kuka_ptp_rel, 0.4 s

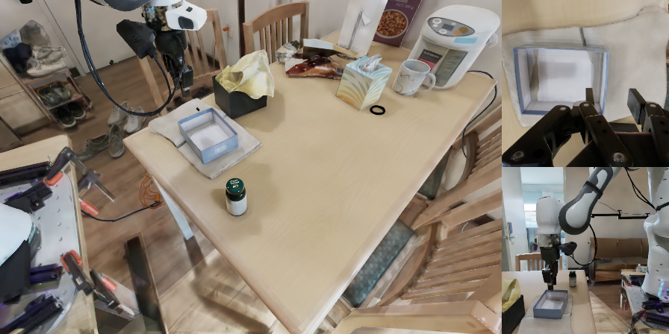R joints 13 12 7 -134 -1 146 15, 484 180 172, -1 1 -100, -12 99 1, 42. Camera 349 -429 562, 32 54 -78, 86 -50 0

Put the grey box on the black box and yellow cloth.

PTP_REL {A1 0.28, A2 3.26, A3 -0.30, A4 0.37, A5 -0.82, A6 2.84, A7 0.66}
GRIP(41.8)
